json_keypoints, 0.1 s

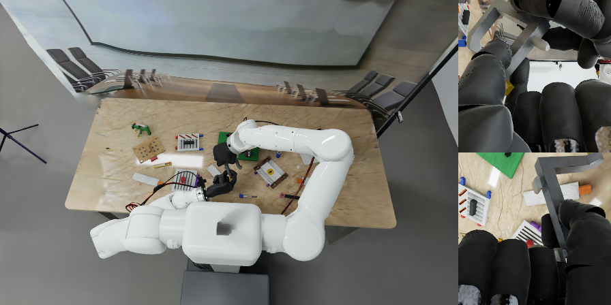R 375 6 203, -18 -28 -94, -13 -94 30, 11, tips 14 -134 183, 14 -156 183, -3 -130 114, 11 -124 105, 25 -126 96. L 331 -5 189, 89 -32 -34, -8 -82 57, 10, tips -7 146 197, -10 154 183, -25 138 99, -4 131 97, 12 130 94. Camera -166 -34 1308, 47 3 -88, 5 -100 -1
{"right": {"points": [396.5, 38.9, 315.9, 377.4, 20.3, 197.9, 373.3, -9.0, 207.2], "thumb": [13.8, -134.3, 183.5], "index": [13.9, -155.5, 183.5], "middle": [-3.4, -130.3, 114.1], "ring": [11.1, -123.9, 105.2], "little": [24.9, -126.5, 96.4]}, "left": {"points": [224.3, 34.0, 229.8, 329.3, -16.9, 198.0, 331.7, 7.7, 180.8], "thumb": [-7.4, 145.9, 196.9], "index": [-9.5, 153.7, 182.9], "middle": [-24.7, 138.2, 98.8], "ring": [-3.8, 130.5, 97.4], "little": [11.7, 129.6, 93.7]}}

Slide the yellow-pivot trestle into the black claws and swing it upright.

{"right": {"points": [396.5, 37.6, 315.2, 376.5, 13.7, 198.9, 373.8, -5.2, 205.0], "thumb": [13.7, -134.2, 183.5], "index": [13.8, -155.7, 183.6]}, "left": {"points": [224.0, 35.5, 231.2, 328.7, -17.9, 200.9, 331.6, 11.1, 180.6], "thumb": [-8.2, 146.2, 197.0], "index": [-9.8, 154.3, 183.3]}}
